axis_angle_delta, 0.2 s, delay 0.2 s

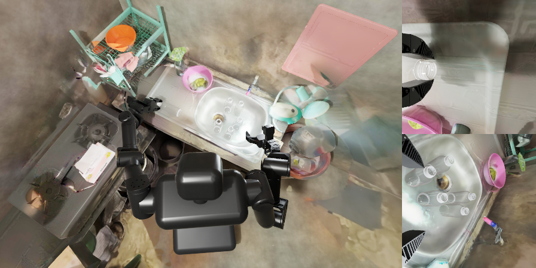R 371 -331 167, 78 24 -58, 27 -96 -4, 94. L 638 242 40, 45 -43 -78, 70 -36 61, 33. Camera -33 -3 1311, 32 -2 -95, -7 -100 -1

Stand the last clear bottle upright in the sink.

left position: 0.0 0.1 5.1; rotation: -0.18 -0.67 0.72 0.3; gripper: 0.9
